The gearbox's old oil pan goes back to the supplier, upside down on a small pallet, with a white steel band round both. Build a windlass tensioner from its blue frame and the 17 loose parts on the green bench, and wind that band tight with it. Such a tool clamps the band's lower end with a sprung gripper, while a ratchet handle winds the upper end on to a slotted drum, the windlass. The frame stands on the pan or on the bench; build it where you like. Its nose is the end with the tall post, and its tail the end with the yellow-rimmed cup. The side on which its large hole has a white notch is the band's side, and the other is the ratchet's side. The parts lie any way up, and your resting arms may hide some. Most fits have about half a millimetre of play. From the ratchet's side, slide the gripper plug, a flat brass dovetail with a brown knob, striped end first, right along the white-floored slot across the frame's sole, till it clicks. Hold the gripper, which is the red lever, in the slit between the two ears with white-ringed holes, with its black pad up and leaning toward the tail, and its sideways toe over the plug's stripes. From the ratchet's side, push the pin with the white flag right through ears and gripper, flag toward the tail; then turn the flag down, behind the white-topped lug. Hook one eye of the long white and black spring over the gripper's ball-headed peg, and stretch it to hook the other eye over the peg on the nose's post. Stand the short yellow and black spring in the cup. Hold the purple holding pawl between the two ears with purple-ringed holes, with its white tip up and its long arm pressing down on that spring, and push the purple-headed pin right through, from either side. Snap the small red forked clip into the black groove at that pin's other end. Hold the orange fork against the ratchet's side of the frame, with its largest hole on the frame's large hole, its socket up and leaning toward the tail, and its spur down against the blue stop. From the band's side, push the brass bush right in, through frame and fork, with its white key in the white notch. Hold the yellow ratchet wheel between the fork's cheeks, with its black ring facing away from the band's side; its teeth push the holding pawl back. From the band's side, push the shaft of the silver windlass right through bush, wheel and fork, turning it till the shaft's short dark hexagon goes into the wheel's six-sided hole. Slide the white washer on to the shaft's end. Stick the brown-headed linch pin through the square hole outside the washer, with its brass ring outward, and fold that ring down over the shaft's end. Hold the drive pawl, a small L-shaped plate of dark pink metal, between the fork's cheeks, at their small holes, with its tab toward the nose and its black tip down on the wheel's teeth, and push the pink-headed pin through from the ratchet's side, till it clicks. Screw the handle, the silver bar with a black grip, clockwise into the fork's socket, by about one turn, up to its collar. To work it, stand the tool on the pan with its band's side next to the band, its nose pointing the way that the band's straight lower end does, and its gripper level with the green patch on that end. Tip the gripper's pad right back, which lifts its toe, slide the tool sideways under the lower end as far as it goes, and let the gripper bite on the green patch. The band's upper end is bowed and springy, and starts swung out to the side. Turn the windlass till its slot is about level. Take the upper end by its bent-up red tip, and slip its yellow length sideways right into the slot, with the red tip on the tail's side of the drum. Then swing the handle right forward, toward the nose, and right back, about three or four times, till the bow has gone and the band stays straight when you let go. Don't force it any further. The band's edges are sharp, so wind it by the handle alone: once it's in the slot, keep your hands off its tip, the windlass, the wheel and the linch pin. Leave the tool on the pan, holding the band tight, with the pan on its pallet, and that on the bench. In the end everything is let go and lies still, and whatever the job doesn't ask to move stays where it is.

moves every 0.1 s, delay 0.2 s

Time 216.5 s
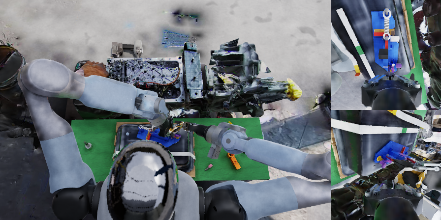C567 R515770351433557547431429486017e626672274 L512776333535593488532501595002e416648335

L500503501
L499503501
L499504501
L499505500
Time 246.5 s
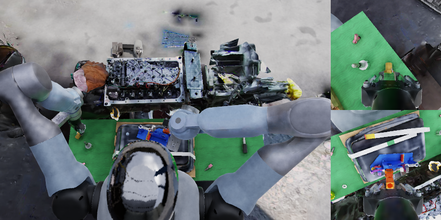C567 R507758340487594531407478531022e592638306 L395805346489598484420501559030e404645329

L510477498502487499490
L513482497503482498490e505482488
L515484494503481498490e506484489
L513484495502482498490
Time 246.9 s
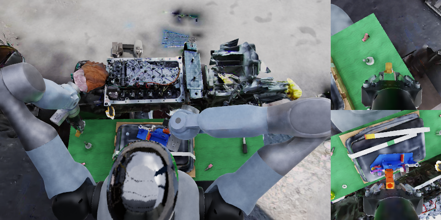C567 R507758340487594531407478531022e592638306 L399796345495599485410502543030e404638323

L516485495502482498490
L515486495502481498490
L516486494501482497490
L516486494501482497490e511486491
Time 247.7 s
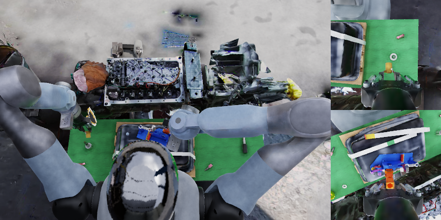C567 R507758340487594531407478531022e592638306 L412785341509599491401508489030e408627314

L517488494499482497490
L517489493499482497490
L518489493498482497490e498492487
L518490493498482496490e495493487
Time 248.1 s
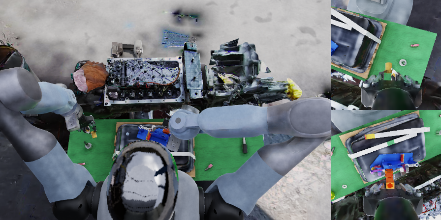C567 R507758340487594531407478531022e592638306 L420781339516598494409513461030e411623310

L522490494498482495490
L520490493498482496490
L518491493497482497490e496494488
L518492493497482496490e491496487
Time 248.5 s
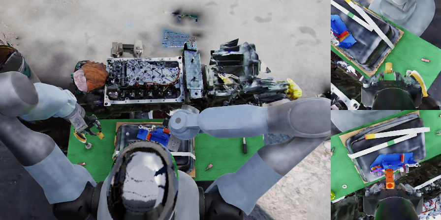C567 R507758340487594531407478531022e592638306 L428777337524597496424516437030e411620306

L522492494497482495490
L521492493496483495490
L520492493496483496490e496496490
L520493494496483496490e493497490
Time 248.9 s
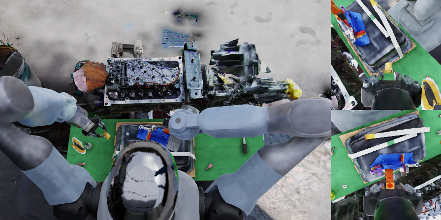C567 R507758340487594531407478531022e592638306 L436773334531595498445516418030e410618302

L523493493496483495490
L522494493495483495490
L521494493494483495490
L521495494495483495490
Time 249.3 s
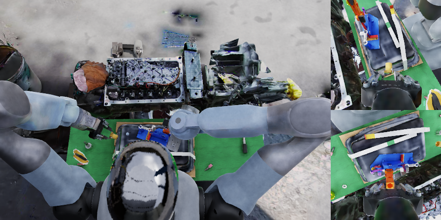C567 R507758340487594531407478531022e592638306 L444771332537593501470513406030e409617299

L521495494495484495490
L522496493494484494490
L522496493493484494490e489503497
L522497493493483494490e488504498
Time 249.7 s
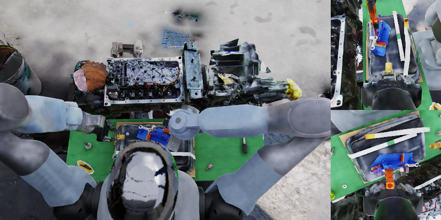C567 R507758340487594531407478531022e592638306 L453769331543590504496507400030e408616298

L523496494493484494490
L522497494493484494490
L522498494492484494490
L522499493491484493490
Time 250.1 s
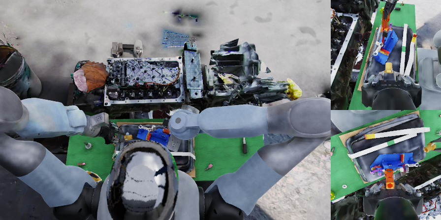C567 R507758340487594531407478531022e592638306 L461767329549587507521496402030e404618298

L522500493492485493490
L522501493492485494490
L522501493491485494490
L522501494490485493490
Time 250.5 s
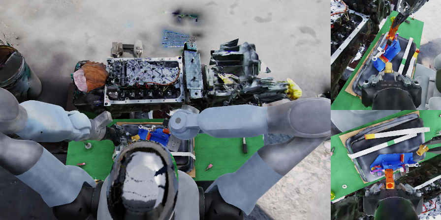C567 R507758340487594531407478531022e592638306 L469767327556583510543482411030e400621300

L521501494490485493490e483517512
L521502494490486493490
L522502494490486492490
L522503495489486492490
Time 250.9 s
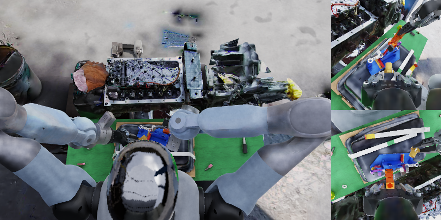C567 R507758340487594531407478531022e592638306 L478767326561578512559465427030e394627304

L522503496489486493490
L521504497489486493490
L521504496489487492490
L521505496489487492490
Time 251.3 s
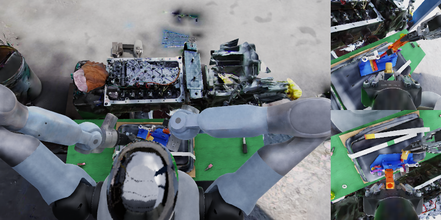C567 R507758340487594531407478531022e592638306 L486769325566573514568449447030e389636310

L519505498489487493490
L517505498490490494490
L513504500493492495490
L509505502496495496490e491522508
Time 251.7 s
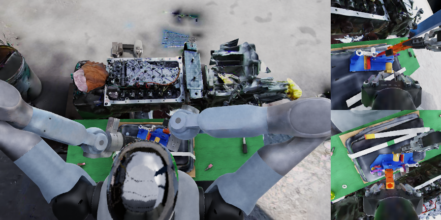C567 R507758340487594531407478531022e592638306 L493771324571569515569435469030e386646316

L507506502497497498490e491520506
L506506503498497499490
L506505503499498498490
L505506503498498498490
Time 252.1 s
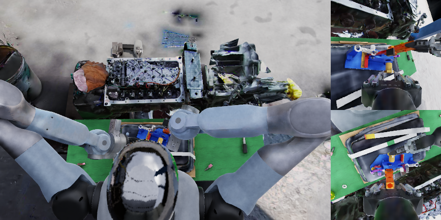C567 R507758340487594531407478531022e592638306 L496772324573567516568431476030e383653319

L504506504
L503503503e495510501
L501501502e494507499
hold
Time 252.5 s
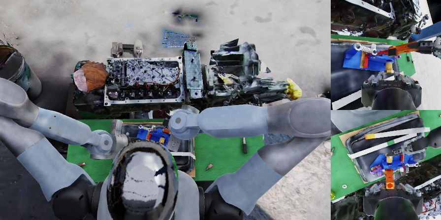C567 R507758340487594531407478531022e592638306 L497774325573566516568430478030e383656321

hold
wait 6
R499502499
R498503499
R498503499
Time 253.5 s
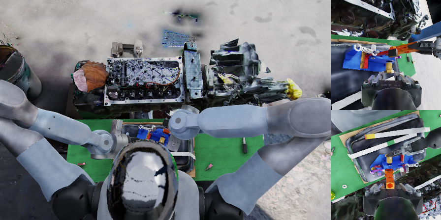C567 R507758340488594531407478531022e592638306 L498774325574566516568430478030e382658321

R498503499
R497504500
R498503500
hold
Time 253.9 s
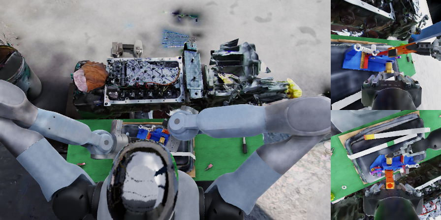C567 R506760340488594531407478531022e591639307 L498774325574566516568430478030e382658321

hold
R499501500
R499502500
R499503500
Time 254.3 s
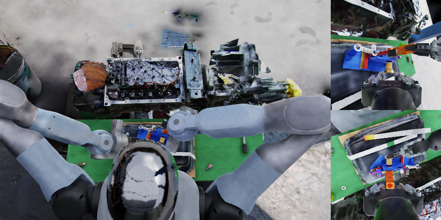C567 R506760340488594531407478531022e591639308 L498774325574566516568430478030e382658321

R499503500
R499504499
R500504500
R500503500
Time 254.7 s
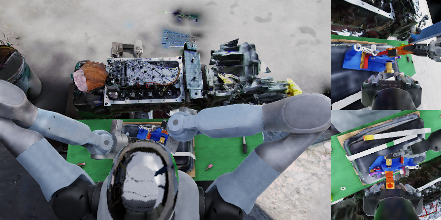C567 R505761339487594531407478531022e590639309 L498774325574566516568430478030e382658321

hold
hold
hold
hold
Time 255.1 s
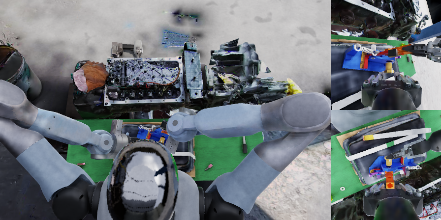C567 R505762339487594531407478530022e590639310 L498774325574566516568430478030e382658321

hold
L501499501
L501499502501500501490
L500499502
Le497501498
Le497502498
L501499498
L501499499
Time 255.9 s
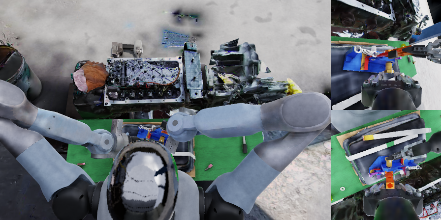C567 R505762339487594531407478531022e589639310 L497774326573566517568431478030e382658321

L502499500
L502500502
L501500503e495506498
L501500503e493507497
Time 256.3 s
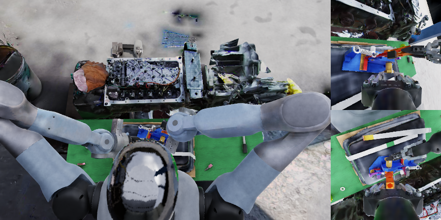C567 R505762339487594531407478531022e589639310 L498774326573566517568430478030e381658320

L502499504
L502500504
L501500504
L501500503
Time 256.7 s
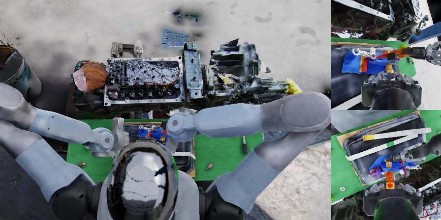C567 R505762339487594531407478531022e589639310 L498774327573566517568430478030e380660320

L501500504e495506498
L501500504e494507497
L501500504
L501500504
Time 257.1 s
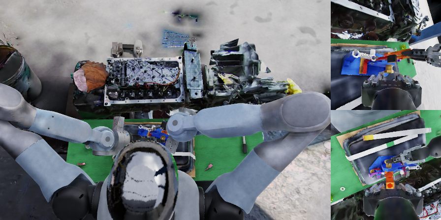C567 R505762339487594531407478531022e589639310 L499774329573566517568430478030e379661320

L501500504
L501500504
L501500504e496506498
L502500505e495507498
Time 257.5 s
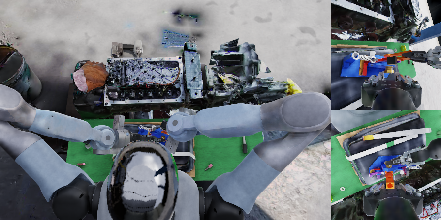C567 R505762339487594531407478531022e589639310 L499774330573566516568430478030e378662320

L502500505
L502500505
L501500504
L501500505
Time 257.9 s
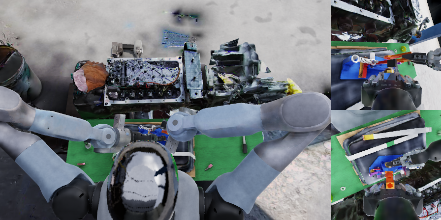C567 R505762340488594531408478531022e589639310 L500774331573566517568430478030e377663319

L502500505
L501500504e496505499
L501500503e496505498
L500500500
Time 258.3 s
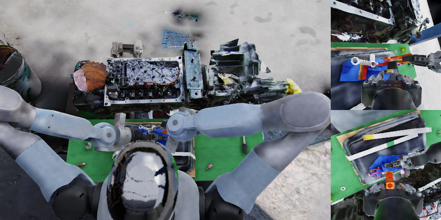C567 R506762340488594531407478531022e589639310 L500774332573566516568430478030e377664320

hold
hold
hold
R500500499501499500514 L500500500500500500514
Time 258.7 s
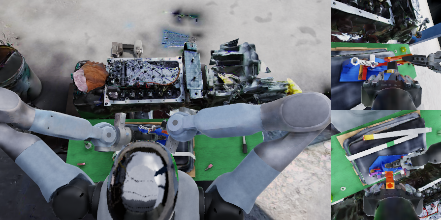C567 R506762340488594531407478531022e589639310 L500774332573566516568430478030e376665319

R500500499501499500509 L500500500500500500509
R500500500500500500507 L500500500500500500508
R502499502
R502499502
R502499502
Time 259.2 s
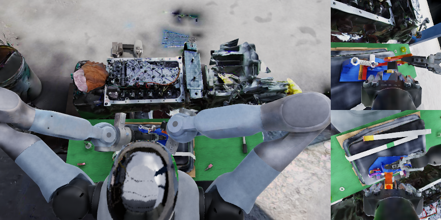C567 R505762339487594531407477530030e589639310 L500774332573566516568430478038e376665319

R502499502
R502499502
R501500502
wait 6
R501492497 L495496499
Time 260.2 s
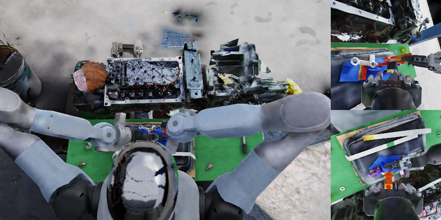C567 R505762339487594531407477530030e590639309 L500774332573566516568430477038e375664318

R503483494 L490491498
R504472492501500499500 L483487497501500500500
R506467490502501498500 L479487496502500499500
R503476494 L485491497
R510482498503505494500 L480492497503499500500
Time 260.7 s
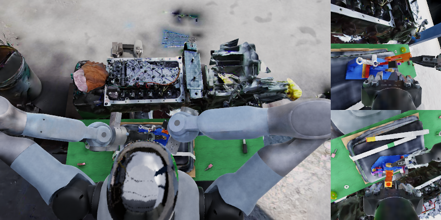C567 R508753337490594532408479532030e591636304 L494770332573566518568431476038e370663309

R520483499504511489500 L472489497506499500500
R511487502505507493500 L480492497503498499500e474511457
R512489503504507493490 L479494498503498499500e475518451
R520488501503510490490e473475489 L470495498506499499500
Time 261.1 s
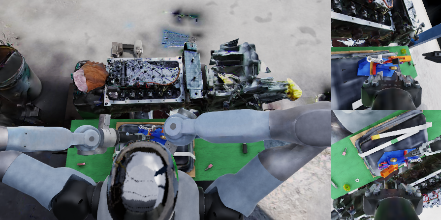C567 R513746337502593537410486540030e587629299 L485767331573565522568432474038e360664292

R515488502503507492492e474475486 L476494499505498499500
R520489505502508491500 L476494500505498499500
R528490504501511489500 L468495499507499500500
R521491504501509492500 L471499499505499501500
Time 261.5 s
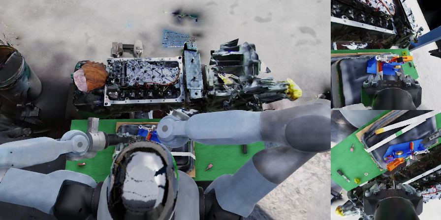C567 R521743337519591538414496551020e579621296 L475765330574561528567433469038e356663277

R524495503499508492500e480485488 L472501499504498502500
R533498503497510491500e478485488 L470499500506498501500
R532497505498509491500 L471500499505499501500
R531502505496507493500 L472502500504499502500
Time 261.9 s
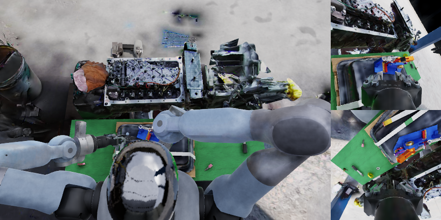C567 R532741338536587533422508562020e572617294 L464763330573559535568436464038e362648274

R533507505495505495500 L471501501504499502500
R536510504494506495500 L470501500505499502500
R522506501496504497500e497499501 L481502500503499501500
R520509502495501499500e501501501 L481502500502499501500
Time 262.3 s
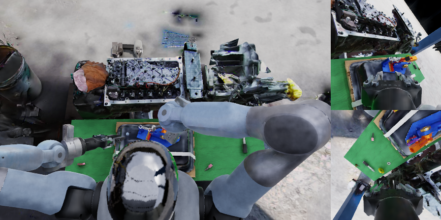C567 R545743340546585524429519568020e570616293 L453763330572558539570440460038e367640272

R527513504494500499500 L476500500504500501500
R533517504493501499500 L469502501505499502500
R520511502496501499500 L480503500503499502500
R518513502496499501500 L481503500503499502500
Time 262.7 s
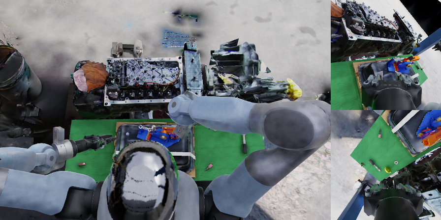C567 R555747341548586517430526566020e573617294 L444763330571556543571443458038e369637271

R523518504495496502500 L477502500504500501500
R530523503494496502500 L470504501504500502500
R518514501496498501500 L480503501503500502500
R517515501497496502500 L481504500503500503500
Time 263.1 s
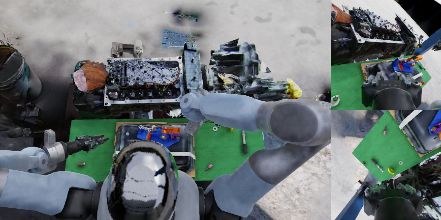C567 R564754343546588514427529561020e578621296 L436764329570555546572447455038e370636271

R521521505497491504500e526514496 L477505500504500503500
R526527501495491505500e531517496 L471506501505500503500
R524529501496489506500 L468508500505500503500
R523528504498487506500 L466511500505500504500
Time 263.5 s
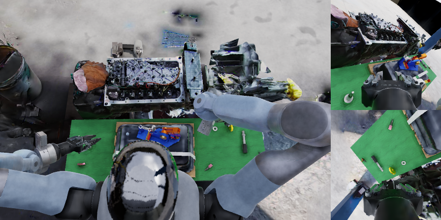C567 R572762345541590514419528552020e587625295 L427765330568555549573452452038e369636270

R518522500499490505500 L473510500504500504500e491510486
R515521500500489505500 L473512500505501505500e489513483
R514522503502486505500 L469513502507501506500
R510517499501490504500 L474512502504501505500
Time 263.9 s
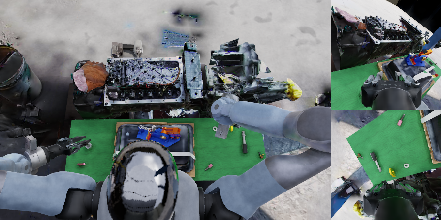C567 R580771349531593521409522536020e597631291 L416769329565555552575460448038e367640268

R508515498502490505500 L476516500504502505500
R508517503504486506500 L475521499506503507500e487520488
R507515497502490504500 L478520498504501506500e488518483
R506513499503490504500 L485522501505502507500
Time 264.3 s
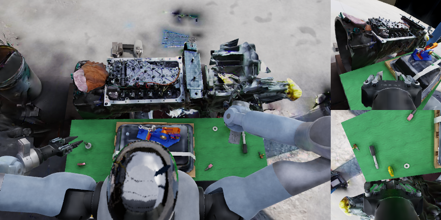C567 R584778350519593530403514519020e604636285 L405775329562557554576471442038e363645266

R506514504506486505500 L489531499506504510500
R506512499503491504500 L494523497504503506500
R505511500504491503500 L500524495503503506500e491519492
R504511505507487504500e514514483 L502531495504504509500e490523491
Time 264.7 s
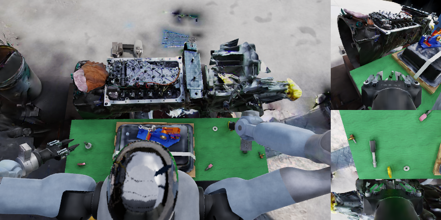C567 R587784350509593537400508504020e610641279 L401784328558559556576483437038e359653263

R505510500504492504500e512512486 L505522498503502506500
R505507502505493503500 L506518498502502504500
R502506504506491503500 L508519498502503504500
R503508500505492503500 L509520497501502504500
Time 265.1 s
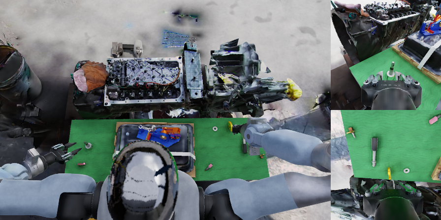C567 R587787353498589545401504488020e614644275 L401793327554563556574495433038e356660262

R503505502504494502500 L505515497501501503500
R502507501502497501500 L506511497e496512495
R501509502 L505510499e496511494
R499509502 L503508502500500501500
